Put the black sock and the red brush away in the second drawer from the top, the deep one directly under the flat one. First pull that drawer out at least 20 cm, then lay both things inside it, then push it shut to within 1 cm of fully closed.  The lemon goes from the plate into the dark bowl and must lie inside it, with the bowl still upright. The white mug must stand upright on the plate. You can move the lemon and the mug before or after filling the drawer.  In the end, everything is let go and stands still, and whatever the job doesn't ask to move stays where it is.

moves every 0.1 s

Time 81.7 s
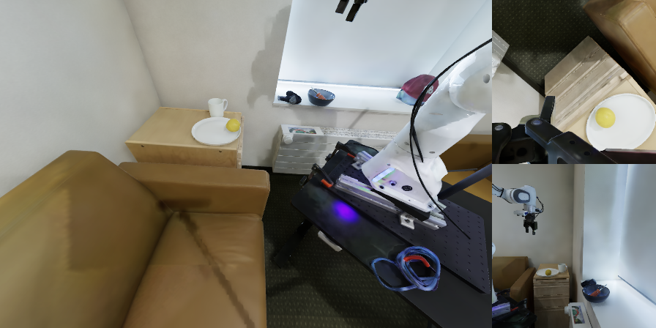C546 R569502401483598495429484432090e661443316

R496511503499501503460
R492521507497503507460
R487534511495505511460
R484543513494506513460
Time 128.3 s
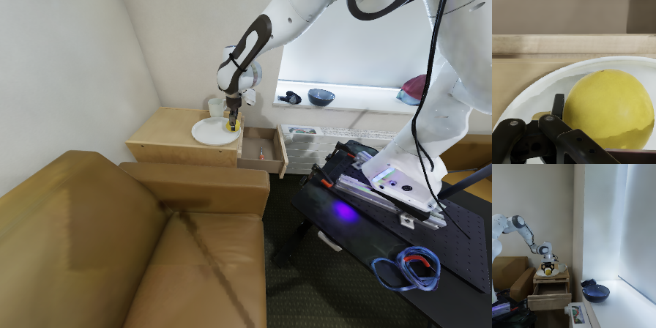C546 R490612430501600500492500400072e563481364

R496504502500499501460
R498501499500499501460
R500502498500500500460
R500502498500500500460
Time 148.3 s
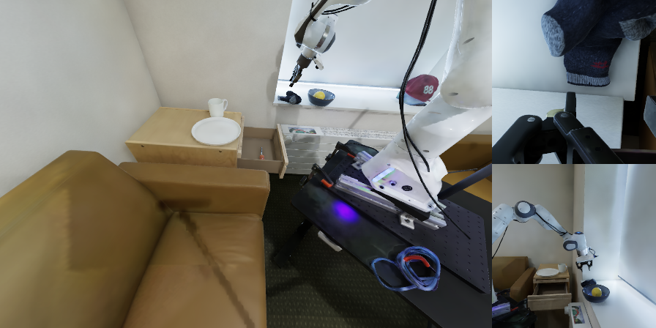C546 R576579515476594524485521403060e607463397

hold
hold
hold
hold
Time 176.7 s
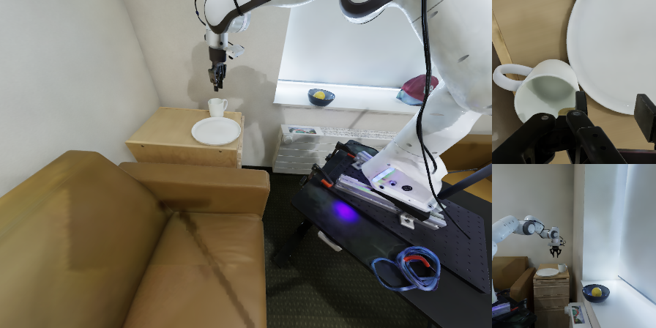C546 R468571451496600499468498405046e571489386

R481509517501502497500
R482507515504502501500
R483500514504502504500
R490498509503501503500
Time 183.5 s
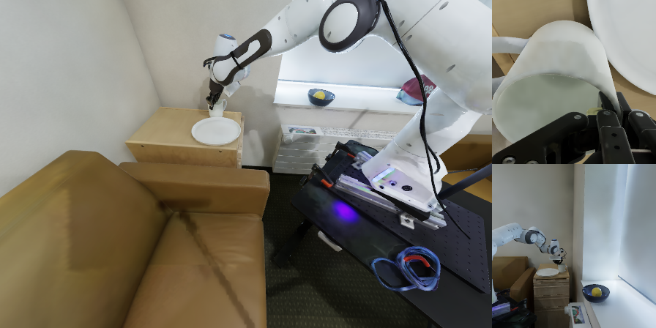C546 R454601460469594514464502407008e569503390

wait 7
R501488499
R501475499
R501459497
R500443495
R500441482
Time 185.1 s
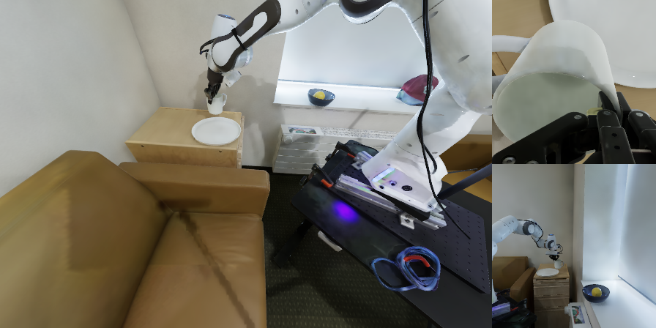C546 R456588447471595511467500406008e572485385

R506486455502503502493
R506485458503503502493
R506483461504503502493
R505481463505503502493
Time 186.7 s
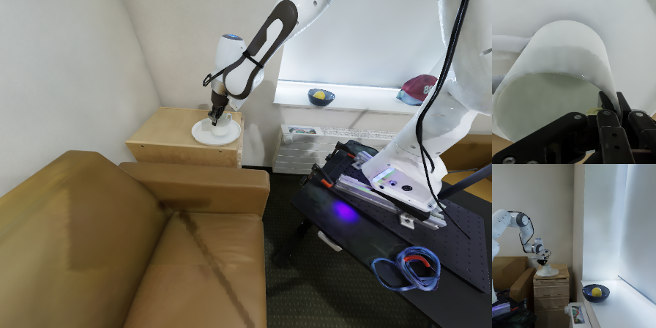C546 R466599414473596509465499406008e572472372

R478498514505501504493
R479500513505501504493
R479501513505502504493
R479502513505502504493
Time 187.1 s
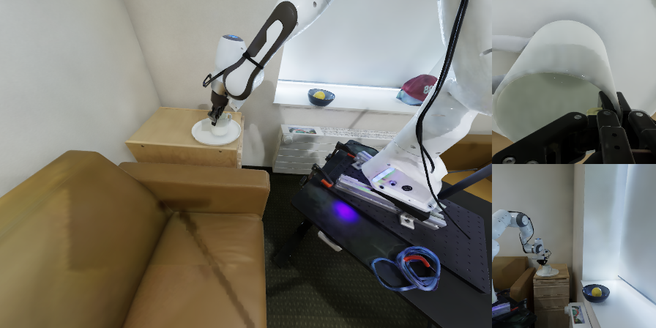C546 R466599414472595510465500406008e572472372

R480502512504502504493
R480501512504501503493
R480501512504501503493
R480501512504501503493
R480501512504501503493
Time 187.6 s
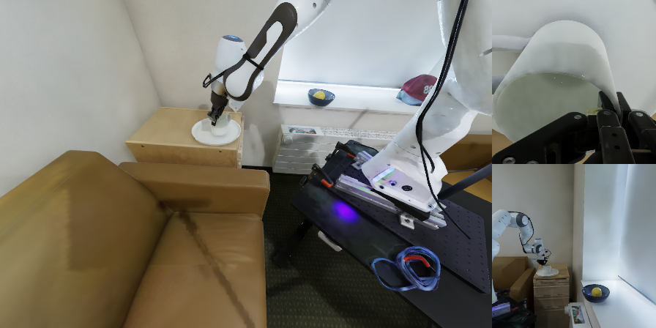C546 R465599414472595511465500406008e571473372

R481501512504501503493
R481501512503501503493
R483500511503501503493
R485500510502501503493
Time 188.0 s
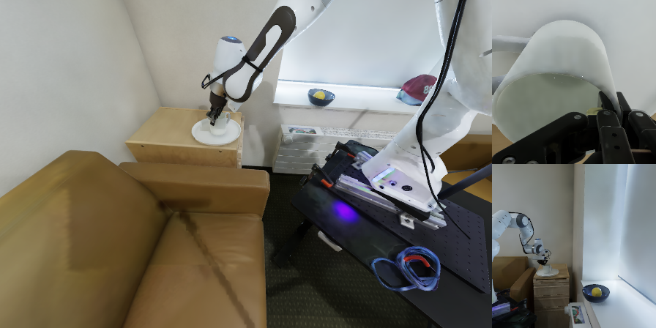C546 R464600415471595512465501406008e571474372

R487500508
R489499506
R490499506
R491499505
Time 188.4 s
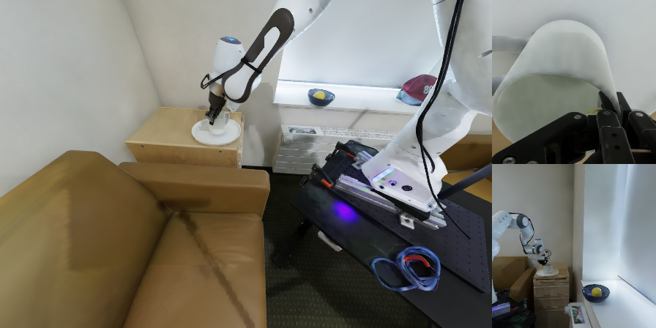C546 R462600416470594513464502407008e570475372

R493499504
R494499503
R496500501
R497500501
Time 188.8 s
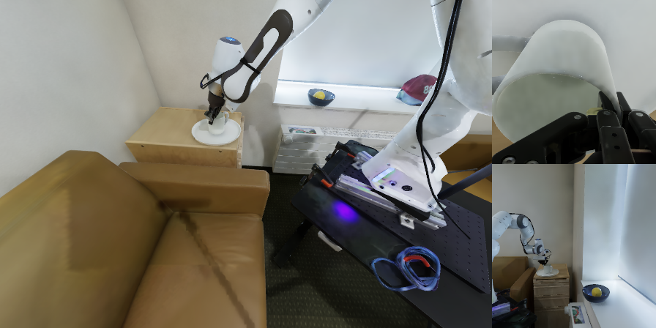C546 R461600417469594514464502407008e570476373

R497500501
R497500501
R498500500
R498500500
R498500500
R498500500500500500528
R498500500500500500528
R498499500500500500526
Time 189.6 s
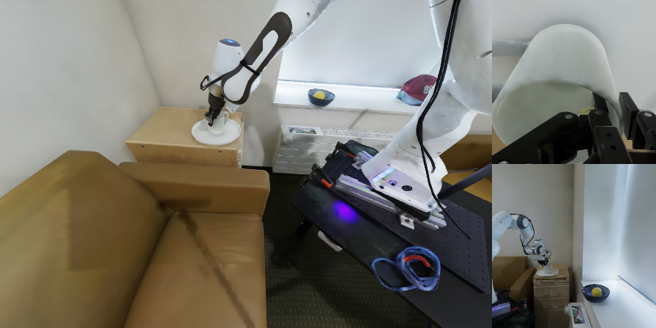C546 R462602417470594513464502407023e569477373

R497494501500500501517
R496489501501500501508
R497488501
R500490499
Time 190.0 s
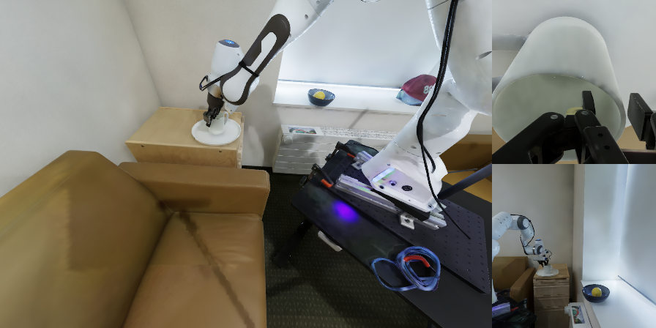C546 R460601418469594514464502407035e569477373

R503493499
R505496498
R506498499
R506499498
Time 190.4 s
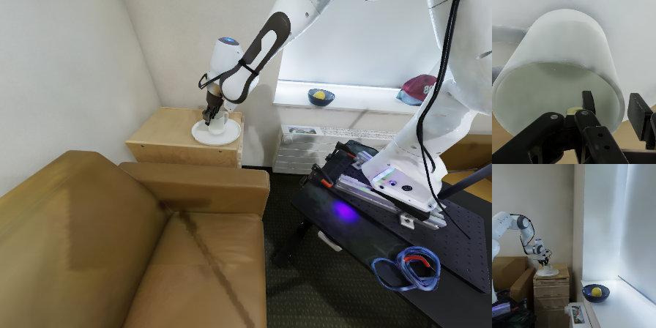C546 R459600418468594514464502407035e569477372

R507500497
R506488497
R504475498
R504455498499500499540
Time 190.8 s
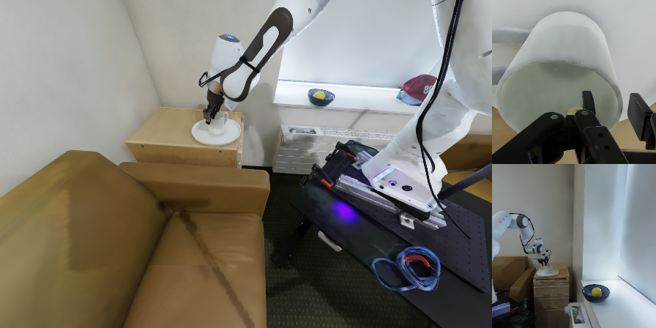C546 R460596418469594515464502407037e570474372

R505439498499500499540
R509434496499500499540
R512434494499500500540
R514442492498500500534
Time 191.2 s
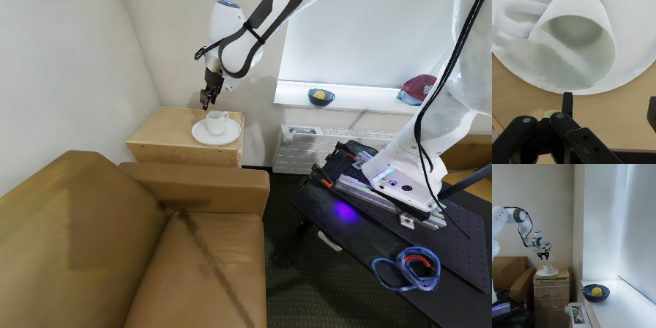C546 R461577418469594516464504407069e577464369

R514451491498500500525
R510470492497499500516
R506485493497499500507
R502497494497499500500
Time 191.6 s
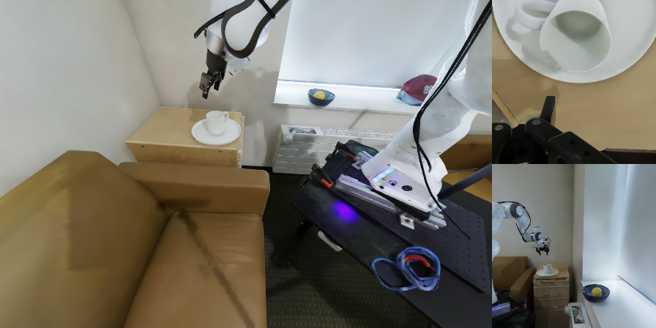C546 R464566417470594516464505407090e582457366

R499503496497499501500
R498504496497499501500
R496502497497499501500
R495501498
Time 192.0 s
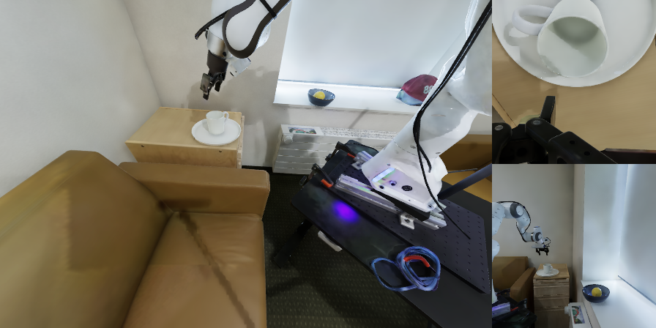C546 R465567416470594515463503407090e583457366

R496501499
R496501500
R496501501
R497501501
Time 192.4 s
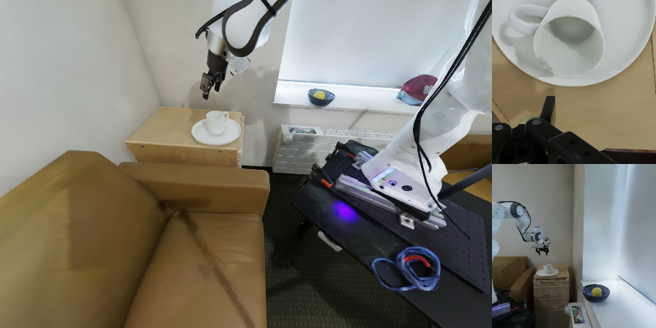C546 R465567416470594513464502407090e583457367

R497501502
R497501502
R497501502
R497501502
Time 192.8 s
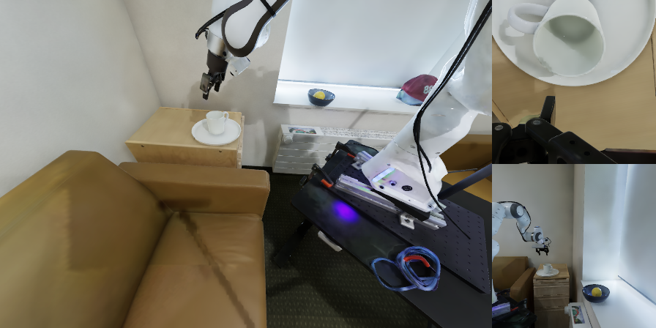C546 R464567416469594513464502407090e583457367

R498500501
hold
hold
hold
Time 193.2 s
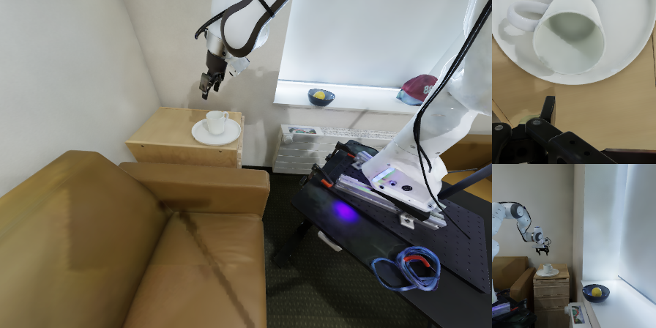C546 R464567416469594513464502407090e582458367

hold
hold
hold
hold
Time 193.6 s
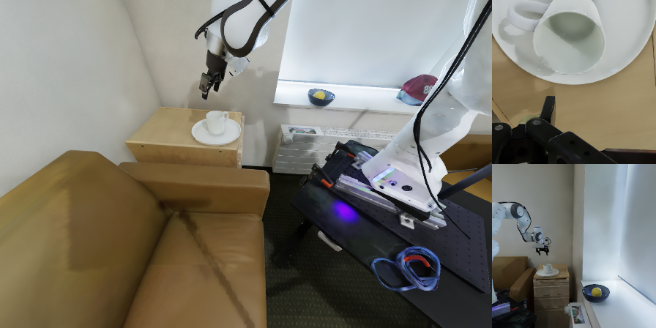C546 R464567416469594513464502407090e582458367

hold
hold
hold
hold
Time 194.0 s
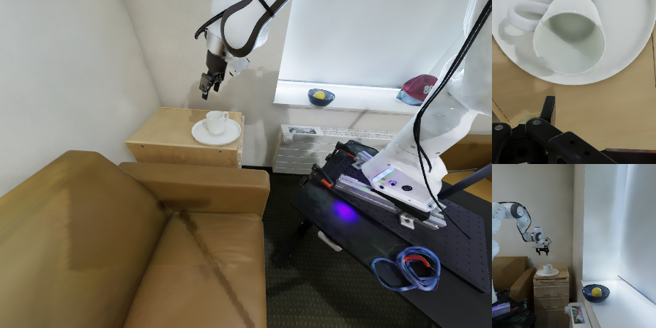C546 R464567416469594513464502407090e582458367

hold
hold
hold
hold
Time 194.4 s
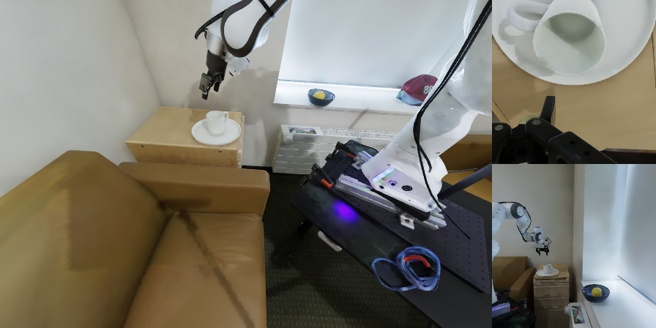C546 R464567416469594513464502407090e582458367

done
